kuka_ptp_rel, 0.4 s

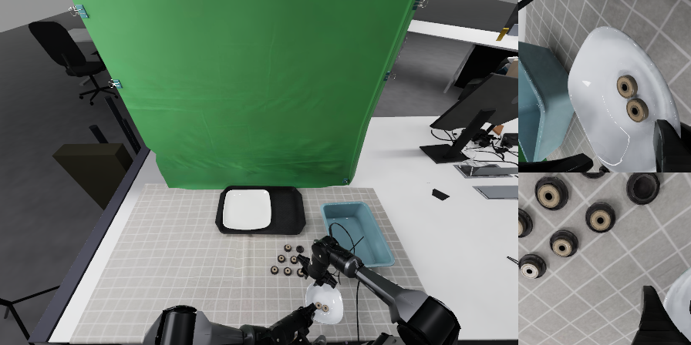R joints 33 87 -58 4 67 73, 207 -142 110, -7 4 -100, -65 -76 1, 29. L joints -88 101 -50 95 22 -26, 107 -124 84, 40 -63 -66, -37 55 -75, 3. Camera -48 33 923, 69 1 -72, 0 -100 -2

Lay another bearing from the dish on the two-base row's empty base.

R: PTP_REL {A1 -1.66, A2 -6.89, A3 8.04, A4 4.28, A5 -2.29, A6 11.82}
R: GRIP(28.3)
L: GRIP(0.0)
